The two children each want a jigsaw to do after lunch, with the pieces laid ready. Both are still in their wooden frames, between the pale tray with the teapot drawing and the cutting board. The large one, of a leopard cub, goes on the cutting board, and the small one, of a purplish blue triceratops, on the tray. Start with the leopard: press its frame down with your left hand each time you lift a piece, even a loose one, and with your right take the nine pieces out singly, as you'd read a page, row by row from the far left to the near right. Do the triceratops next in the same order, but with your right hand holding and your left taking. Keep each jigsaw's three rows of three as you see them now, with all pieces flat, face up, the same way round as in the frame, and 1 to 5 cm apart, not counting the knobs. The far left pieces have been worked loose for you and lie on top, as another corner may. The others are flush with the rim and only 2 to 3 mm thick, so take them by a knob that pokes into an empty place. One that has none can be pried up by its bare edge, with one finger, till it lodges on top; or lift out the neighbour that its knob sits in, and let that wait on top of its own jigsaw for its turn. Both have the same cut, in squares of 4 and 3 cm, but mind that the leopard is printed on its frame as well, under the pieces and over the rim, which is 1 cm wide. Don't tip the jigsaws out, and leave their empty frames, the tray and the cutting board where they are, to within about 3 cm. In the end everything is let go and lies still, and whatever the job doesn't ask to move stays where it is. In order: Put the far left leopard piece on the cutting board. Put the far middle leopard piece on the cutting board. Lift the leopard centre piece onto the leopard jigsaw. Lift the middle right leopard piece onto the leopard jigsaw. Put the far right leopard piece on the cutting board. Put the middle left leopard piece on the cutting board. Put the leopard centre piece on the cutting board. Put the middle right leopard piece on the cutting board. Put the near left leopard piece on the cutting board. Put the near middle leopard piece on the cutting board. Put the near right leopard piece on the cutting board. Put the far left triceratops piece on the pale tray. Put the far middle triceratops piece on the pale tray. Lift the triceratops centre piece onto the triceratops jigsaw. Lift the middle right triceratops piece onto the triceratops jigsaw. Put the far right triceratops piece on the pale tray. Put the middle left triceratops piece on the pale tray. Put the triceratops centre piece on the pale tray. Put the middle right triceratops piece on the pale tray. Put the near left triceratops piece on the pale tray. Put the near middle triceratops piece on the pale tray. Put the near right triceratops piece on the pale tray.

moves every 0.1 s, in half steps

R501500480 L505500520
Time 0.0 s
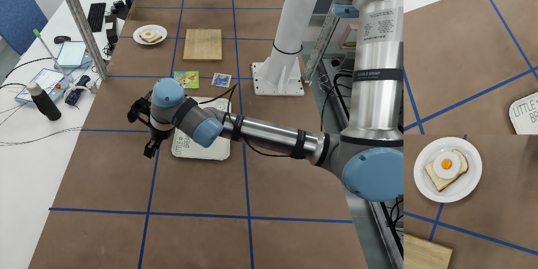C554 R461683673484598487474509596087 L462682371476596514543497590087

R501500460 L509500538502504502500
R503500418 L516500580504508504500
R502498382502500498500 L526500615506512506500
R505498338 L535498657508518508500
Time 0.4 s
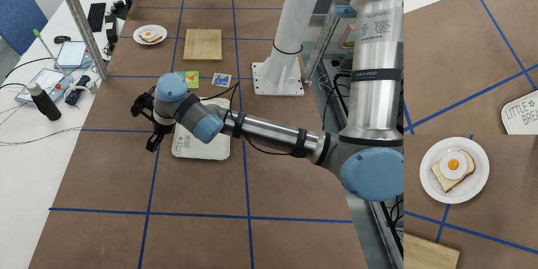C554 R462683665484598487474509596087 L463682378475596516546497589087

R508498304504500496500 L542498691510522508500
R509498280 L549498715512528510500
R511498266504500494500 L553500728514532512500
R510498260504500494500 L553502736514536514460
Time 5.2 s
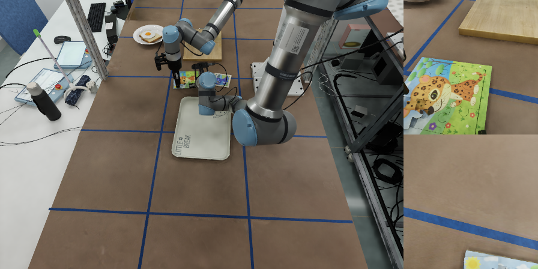C554 R463742514500600500477500597053 L494743513484572567597500523000

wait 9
L500504498
L500504498
L500504498
L502504498
L502504498
L502504498
L502504498
L502504498
L502504498
L502504498
L502504498
L502504498
L502504498
L502504498
L502504498
R498506500 L502504498
R498512500 L502504498
R498514500 L502504498
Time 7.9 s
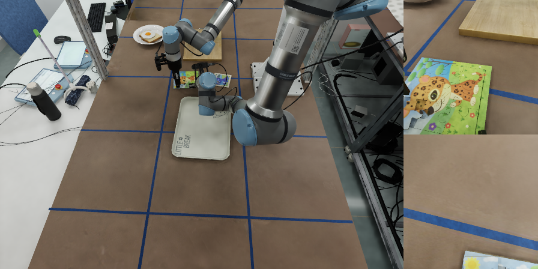C554 R463743514500600500477500597053 L494743514484572568597500523000

R498512498 L502504498
R500506494 L502504498
R500504492 L502504498
R502502492 L502504496
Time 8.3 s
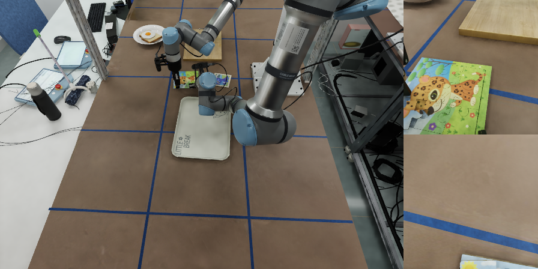C554 R463744515500600500477500597053 L494743514484572568597500523000

R502500492 L502504498
R502498492 L502504498
R502498492 L502504498
R502498494 L502504498
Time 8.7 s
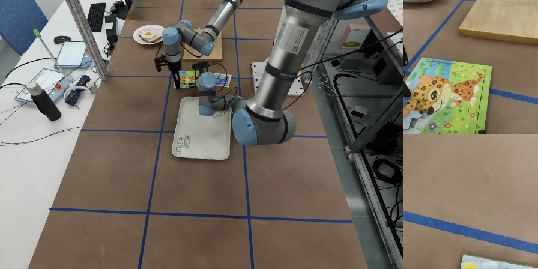C554 R463744514500600500477500597053 L494743514484572568597500523000

R502498494 L502504496
R502498496 L502504496
L502504498
L502504498
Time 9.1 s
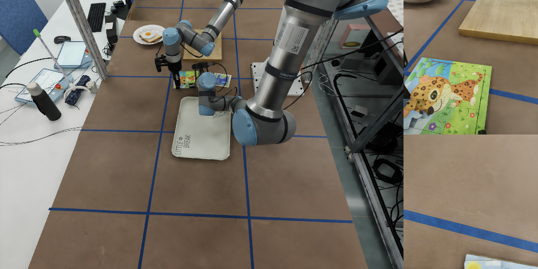C554 R463744513500600500477500597053 L494743514484572568597500523000

L502504498
L502504498
L502504498
L502504496
L502504498
L502504498
L502504498
R500504502 L502504498
R500504502 L502504496
R500504502 L502504496
R500504502 L502504498
R500502502 L502504498
L502504498
L502504498
L502504498
L502504496
L502504496
L502504496
L502504498
L502504498
L502504498
R500500500 L502504496
R500502500 L502504496
L502504496
L502504498
L502504498
L502504498
L502504498
L502504496
L502504496
L502504496
L502504496
L502504498
L502504498
L502504496
L502504496
R500502500 L502504496
L502504496
L502504498
L502504496
L502504498
L502504496
L502504496
L502504496
L502504496
L502504496
L502504496
L502504496
L502504498
L502504498
L502504496
R500504500 L502504496
L502504496
L502504496
L502504498
L502504496
L502504496
L502504496
L502504496
L502504498
R500504502 L502504496
R502504502 L502504496
R502504502 L502504496
R502504502 L502504496
R502504502 L502504496
R502504502 L502504496
R502498502 L502504498
R502494502 L502504498
R502492502 L502504496
R502492502 L502504496
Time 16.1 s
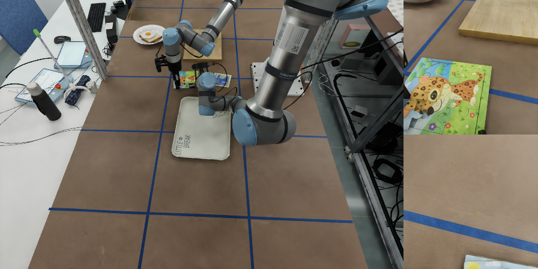C554 R463744513500600500477500597053 L494743514484572568597500523000

R500494500 L502504496
R500496500 L502504496
L502504496
L502504496
L502504496
L502504496
L502504496
L502504496
L502504496
L502504498
L502504496
L502504496
L502504496
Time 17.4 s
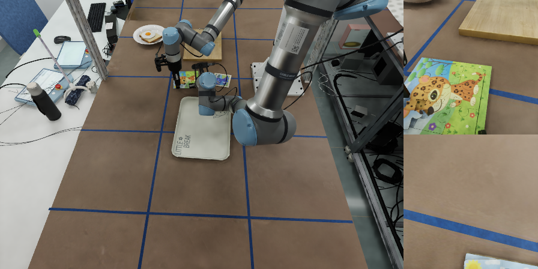C554 R463743513500600500477500597053 L494743514484572568597500523000

R500500500500502500471 L502504496
R500500500500502500471 L502504496
R500500500500502500471 L502504496
L502504496
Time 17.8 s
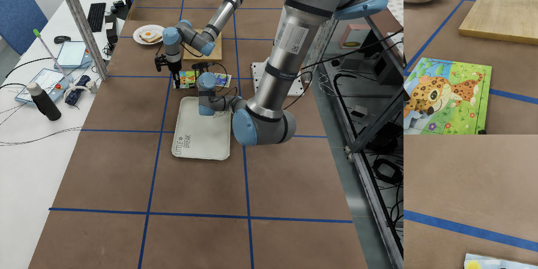C554 R463743513500600500478500598041 L494743514484572568597500523000

R500500500500500500480 L502504496
R500500500500500500486 L502504496
R500500500500500500485 L502504496
R500500500500500500486 L502504496
L502504496
L502504496
L502504496
L502504496
L502504496
L502504496
R500494500 L502504496
R500486500 L502504496
R500480500 L502504496
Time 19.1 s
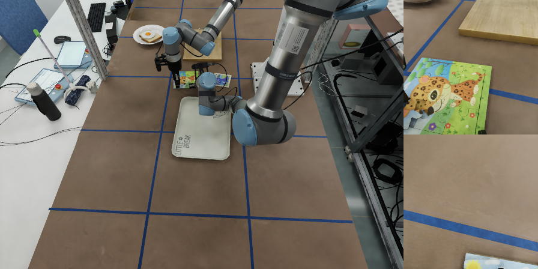C554 R463743513500600500478500598039 L494743514484572568597500523000

R500474500 L502504496
R500478500 L502504496
R500484500 L502504496
R500490500 L502504496
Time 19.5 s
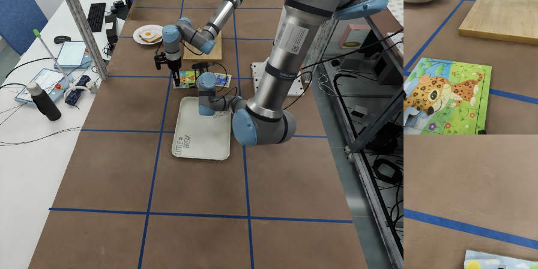C554 R463740513500600500478500598039 L494743514484572568597500523000

R500496500 L502504496
L502504496
L502504496
L502504496
L502504496
L502504496
L502504496
L502504496
L502504496
L502504496
L502504496
L502504496
L502504496
R502484506 L502504496
R504470516 L502504496
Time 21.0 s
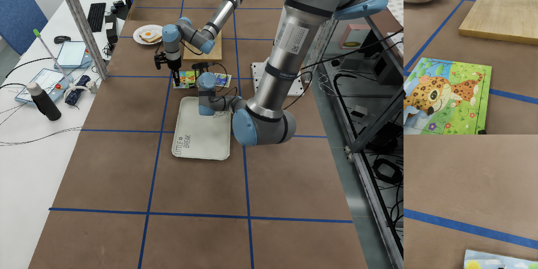C554 R463740514500600500478500598039 L494743514484572568597500523000

R514462550500504500490 L502504496
R523462585500506500490 L502504496
R534470631500510500490 L502504496
R543480665500512500490 L502504496
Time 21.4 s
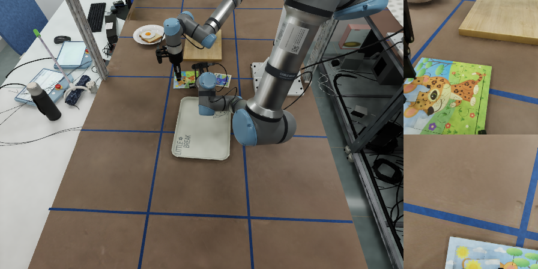C554 R465736522500600500480500598039 L494743514484572568597500523000

R550488693500514500490 L502504496
R557492708500516500490 L502504496
R559494716500516500490 L502504496
R561496720500518500490 L502504496
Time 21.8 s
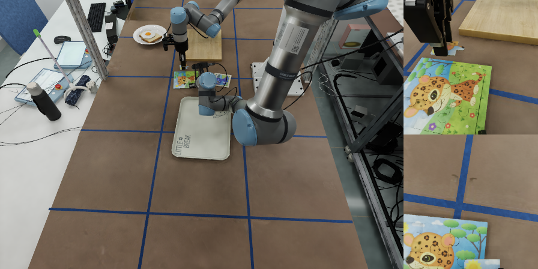C554 R471735546500600500486500599039 L494743514484572568597500523000

R559496716500516500490 L502504496
R559496712500516500490 L502504496
R552502690500514500490 L502504496
R547508667500512500490 L502504496
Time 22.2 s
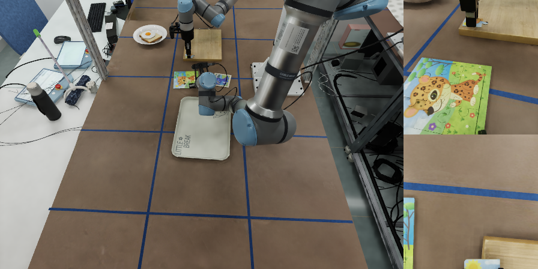C554 R478735571500600500493500600039 L494743514484572568597500523000

R534518621500508500490 L502504496
R523528583500506500490 L502504496
R514526550 L502504496
R507522526 L502504496
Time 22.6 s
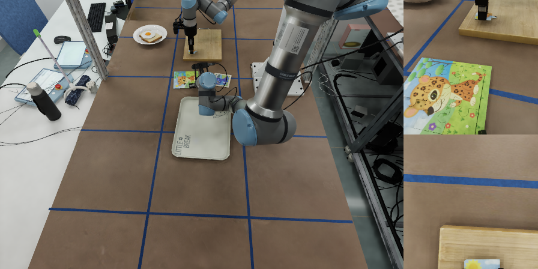C554 R481738583500600500496500600039 L494743514484572568597500523000

R504514514 L502504496
R502512508 L502504496
R502508504500500500514 L502504496
R502506502500500500510 L502504496
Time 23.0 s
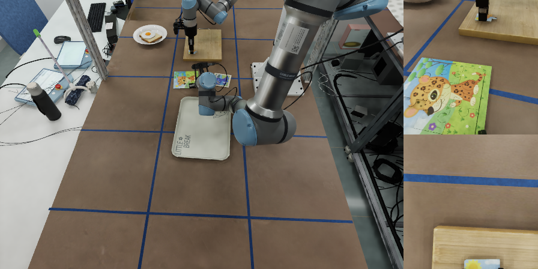C554 R481739584500600500496500600039 L494743514484572568597500523000

R502504500500500500510 L502504496
R502502500500500500510 L502504496
R502502500500500500510 L502504496
L502504496
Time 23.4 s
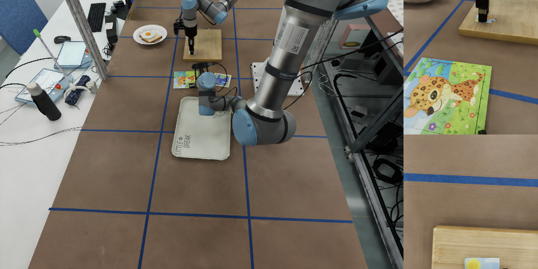C554 R482739584500600500496500600048 L494743514484572568597500523000

L502504496
L502504496
L502504496
L502504496
L502504496
L502504496
L502504496
L502504496
L502504496
L502504496
L502504496
L502504496
L502504496
L502504496
L502504496
L502504496
L502504496
L502504496
L502504496
L502504496
R500486496500504500500 L502504496
R498472490500506500500 L502504496
R489466458500524500500 L502504496
R480464429500542500500 L502504496
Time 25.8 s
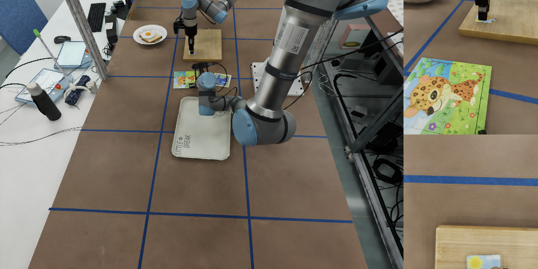C554 R481737582500600500500500600049 L494743514484572568597500523000

R470474385500570500500 L502504496
R461484353500592500500 L502504496
R457492327500614498473 L502504496
R454498309500630498473 L502504496
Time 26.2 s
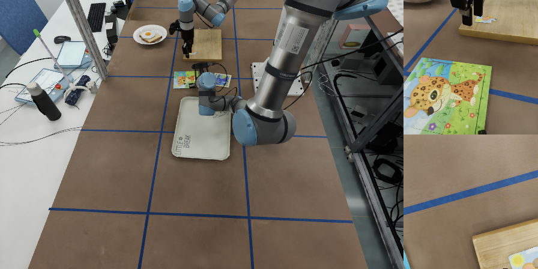C554 R477735567500600500534500594049 L494743514484572568597500523000

R452498299500640498473 L502504496
R452500295500648500490 L502504496
R452500295500644500482 L502504496
R452502295500640500500 L502504496
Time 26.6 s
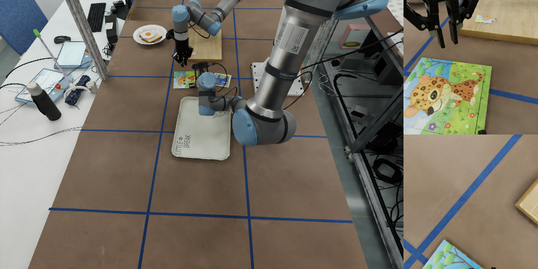C554 R471735543500600500581500558022 L494743514484572568597500523000

R456512313500624500500 L502504496
R461524333500610500500 L502504496
R472536377500582500500 L502504496
R483546414500558500500 L502504496
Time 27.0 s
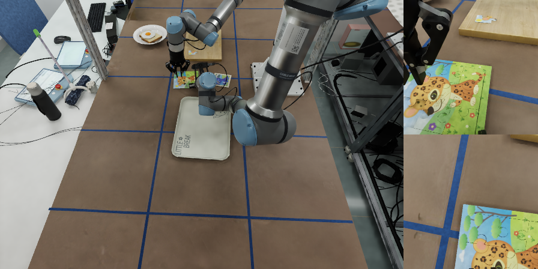C554 R465737523500600500599500515022 L494743514484572568597500523000

R492538448500534500500 L502504496
R497528472500520500500 L502504496
R499516484500510500500 L502504496
R502508492 L502504496
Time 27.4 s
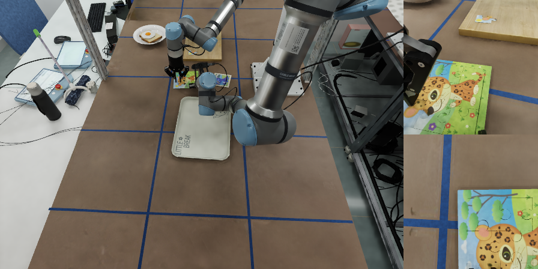C554 R464741519500600500600500504022 L494743514484572568597500523000

R502504494 L502504496
R504502496 L502504496
R502502496 L502504496
L502504496
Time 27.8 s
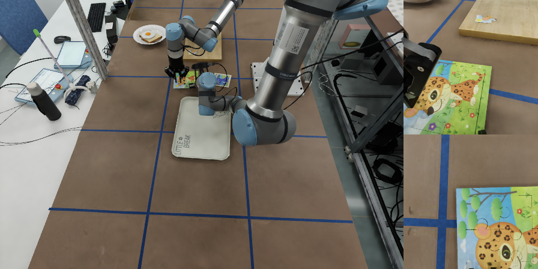C554 R465741518500600500600500503022 L494743514484572568597500523000

L502504496
L502504496
L502504496
L502504496
L502504496
R502506502 L502504496
R506512502 L502504496
R506514502 L502504496
R506518504 L502504496
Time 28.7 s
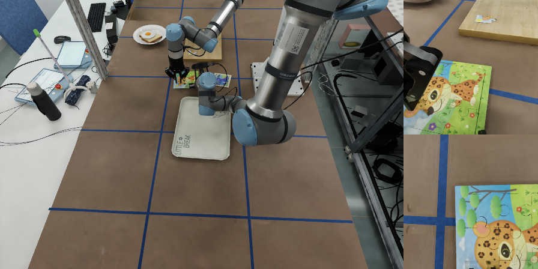C554 R465742517500600500600500503022 L494743514484572568597500523000

R504516506 L502504496
R502514506 L502504496
R500512506 L502504496
R500508506 L502504496
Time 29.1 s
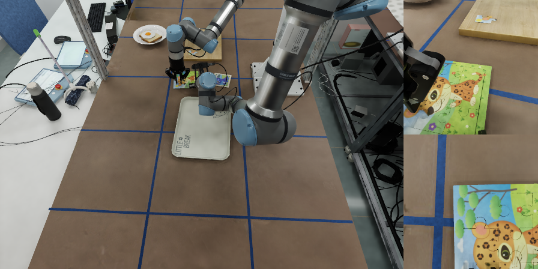C554 R465743517500600500600500503022 L494743514484572568597500523000

R500506506 L502504496
R500504504 L502504496
R500504504 L502504496
R500504504 L502504496
R500504504 L502504496
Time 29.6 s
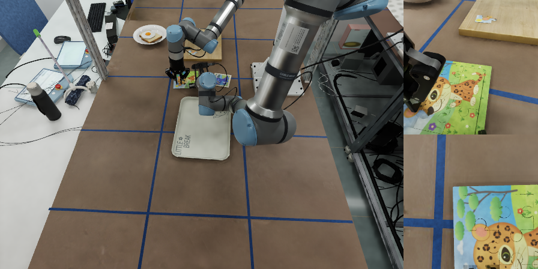C554 R465743518500600500600500503022 L494743514484572568597500523000

L502504496
L502504496
L502504496
L502504496
L502504496
L502504496
R500498498500498500478 L502504496
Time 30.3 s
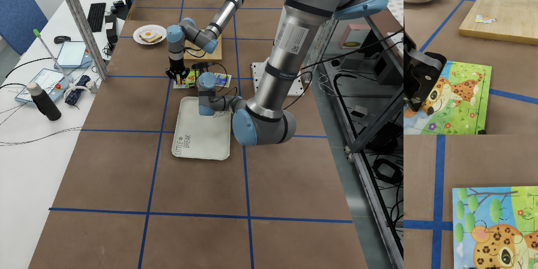C554 R465744518500600500600500503022 L494743514484572568597500523000

R500498498500498500478 L502504496
R500498498500498500478 L502504496
L502504496
R500498498500500500486 L502504496
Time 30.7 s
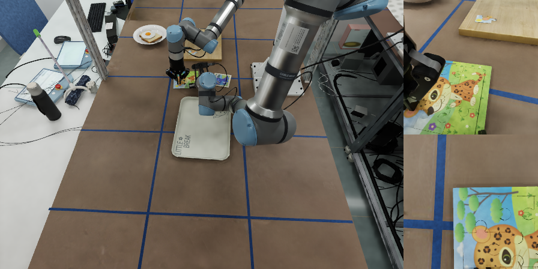C554 R465744518500600500600500504011 L494743514484572568597500523000

R500498498500500500489 L502504496
R500498498500500500489 L502504496
R500498498500500500489 L502504496
L502504496
L502504496
L502504496
L502504496
L502504496
L502504496
R500494500 L502504496
R500488500 L502504496
R500480500 L502504496
R500474500 L502504496
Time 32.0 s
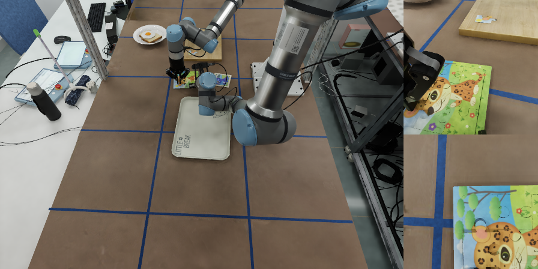C554 R466742518500600500600500504011 L494743514484572568597500523000

R500480502 L502504496
R498486504 L502504496
R496492506 L502504496
R496496506 L502504496
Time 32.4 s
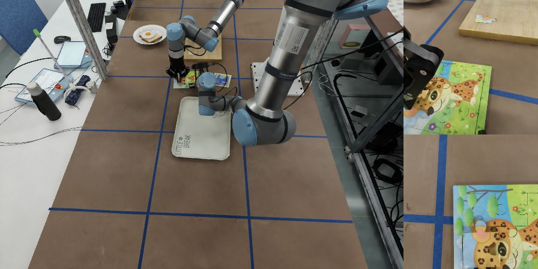C554 R466740517500600500600500504011 L494743514484572568597500523000

R496498506 L502504496
R496500506 L502504496
R496500506 L502504496
R498500504 L502504496
L502504496
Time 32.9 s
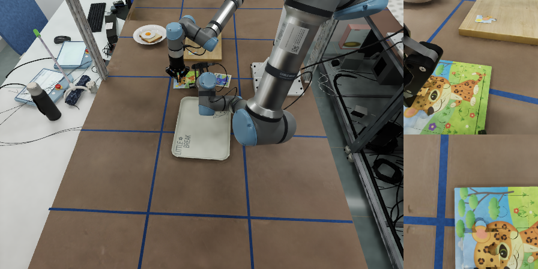C554 R465740518500600500600500504011 L494743514484572568597500523000

L502504496
L502504496
L502504496
L502504496
R502486508 L502504496
R504470516 L502504496
R512464554 L502504496
R519462587 L502504496
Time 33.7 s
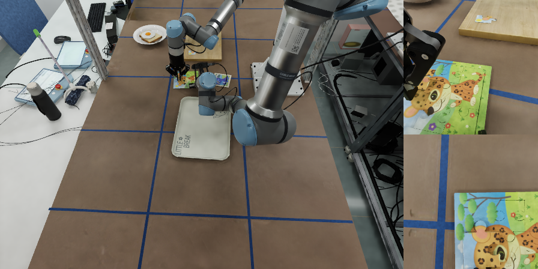C554 R466738521500600500600500504011 L494743514484572568597500523000

R528470635 L502504496
R535480671 L502504496
R542488699 L502504496
R547492715 L502504496
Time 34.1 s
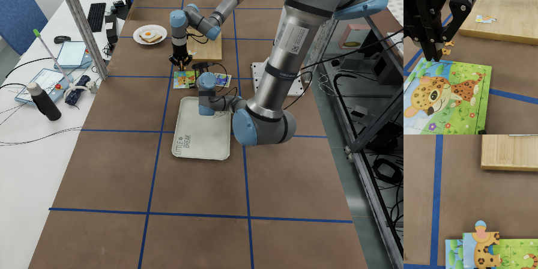C554 R470735539500600500600500504011 L494743514484572568597500523000

R549496723 L502504496
R551496727 L502504496
R549496725 L502504496
R549496723 L502504496
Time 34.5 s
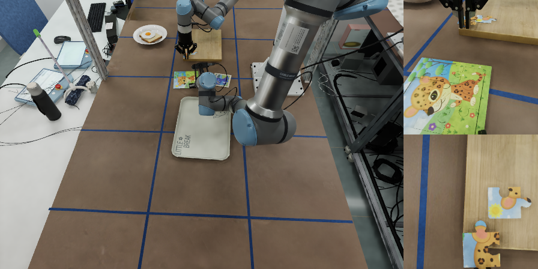C554 R476735566500600501600500504011 L494743514484572568597500523000

R544502699 L502504496
R539506675 L502504496
R530518627 L502504496
R521526587 L502504496
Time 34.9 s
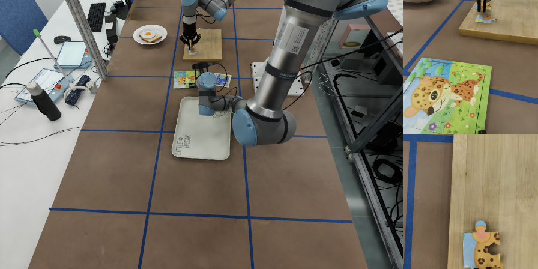C554 R480736588500600501600500504011 L494743514484572568597500523000

R512526552 L502504496
R507522528 L502504496
R502514512 L502504496
R500512506 L502504496
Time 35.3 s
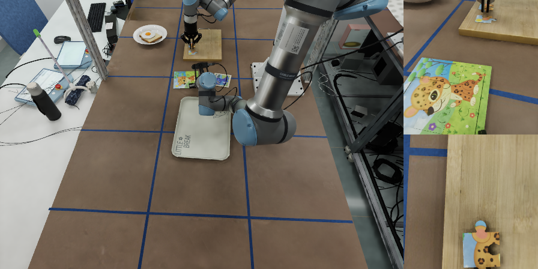C554 R481738593500600500600500504011 L494743514484572568597500523000

R500508502500500500514 L502504496
R500506500500500500510 L502504496
R500504500500500500510 L502504496
R502502500500500500510 L502504496
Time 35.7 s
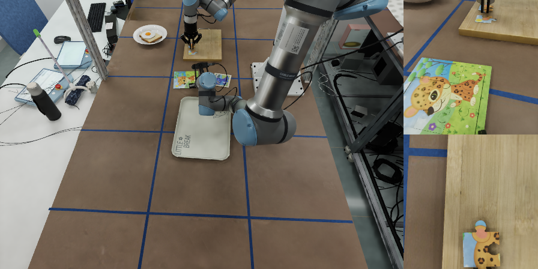C554 R481739593500600500600500504017 L494743514484572568597500523000

R502502500500500500509 L502504496
L502504496
L502504496
L502504496
L502504496
L502504496
L502504496
L502504496
L500504496
L502504496
L502504496
L502504496
L502504496
L502504496
L502504496
L502504496
L502504496
L502504496
L502504496
L502504496
L502504496
L502504496
R498486494500496500500 L502504496
R496474488500494500500 L502504496
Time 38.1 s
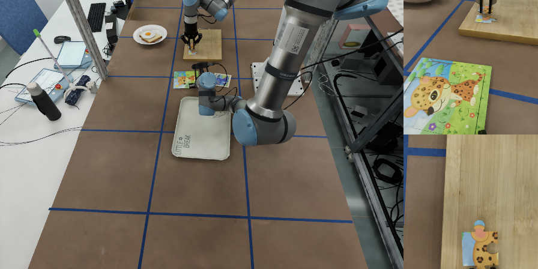C554 R482739593500600500600500504021 L494743514484572568597500523000

R491468456500476500500 L502504496
R484468424498458500500 L502504496
R474476383498430500500 L502504496
R469486349500408500500 L502504496
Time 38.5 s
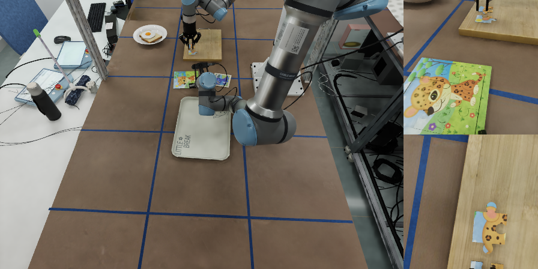C554 R479735585500600500598500520021 L494743514484572568597500523000

R466494323500386500500 L502504496
R462498307500370500500 L502504496
R460498297500358500500 L502504496
R460500293500352500500 L502504496
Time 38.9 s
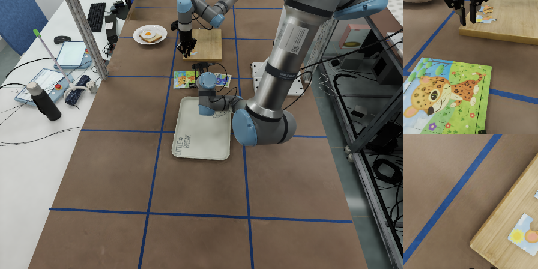C554 R475734563500600500575500566021 L494743514484572568597500523000

R460500293500354500500 L502504496
R462502293500358500500 L502504496
R466512311500374500500 L502504496
R469522331500390500500 L502504496
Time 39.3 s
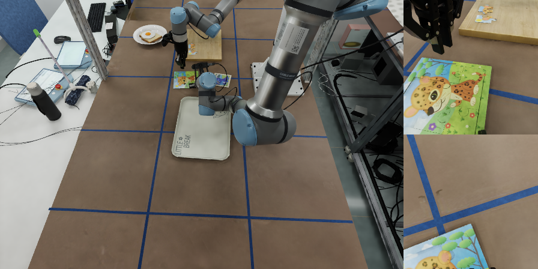C554 R470735540500600500526500596021 L494743514484572568597500523000

R478536375500418500500 L502504496
R487546412500442500500 L502504496
R494538446500464500500 L502504496
R499528470500480500500 L502504496
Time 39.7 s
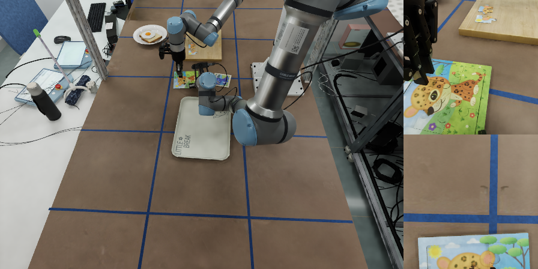C554 R467740528500600500499500600021 L494743514484572568597500523000

R499516484500490500500 L502504496
R502508490 L502504496
R502504494 L502504496
R502502494 L502504496
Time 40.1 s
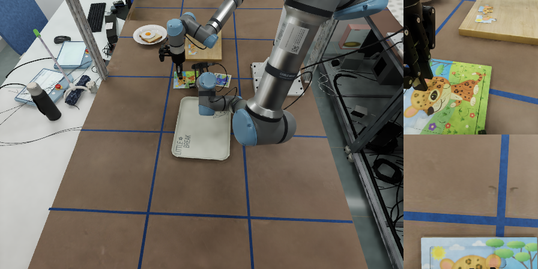C554 R467741527500600500496500600021 L494743514484572568597500523000

R502500496 L502504496
R502500496 L502504496
L502504496
L502504496
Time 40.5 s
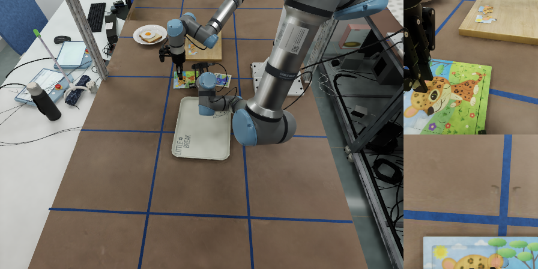C554 R468741526500600500495500600021 L494743514484572568597500523000

L502504496
L502504496
L502504496
R496506500 L502504496
R494512498 L502504496
R494516498 L502504496
R494516498 L502504496
R496514498 L502504496
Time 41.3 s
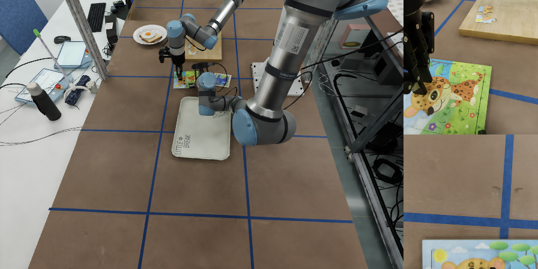C554 R467743526500600500495500600021 L494743514484572568597500523000

R498510500 L502504496
R500506500 L502504496
L500504496
L502504496
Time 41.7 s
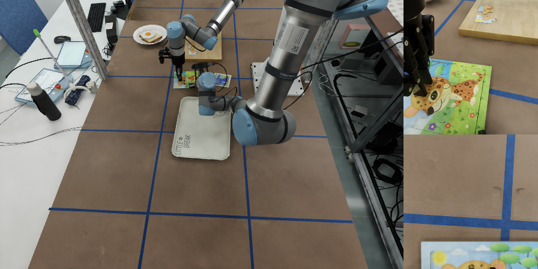C554 R467744526500600500495500600021 L494743514484572568597500523000

L502504496
L502504496
L502504496
L502504496
L502504496
L502504496
L502504496
L502504496
L502504496
L502504496
R500500500500500500479 L502504496
R500500500500500500479 L502504496
R500500500500500500479 L502504496
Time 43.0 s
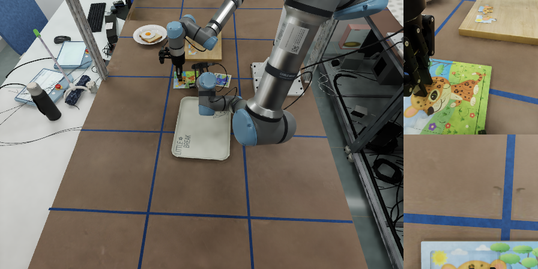C554 R467744526500600500495500600017 L494743514484572568597500523000

L502504496
R500500500500500500487 L502504496
R500500502 L502504496
L500504496
L502504496
L502504496
L502504496
L502504496
L502504496
L502504496
L502504496
R498492500 L502504496
R498486500 L502504496
